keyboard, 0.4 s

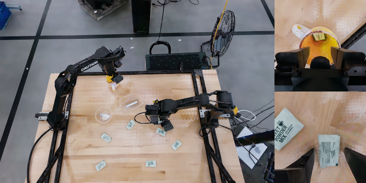R 145 983 243, 1 100 0, -36 1 93, 47. L -172 898 496, -1 100 -1, -69 0 73, 44. Camera 996, -1 91 40, 100 1 0

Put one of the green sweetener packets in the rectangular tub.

R> w1 x1 L> r13 s1 x1
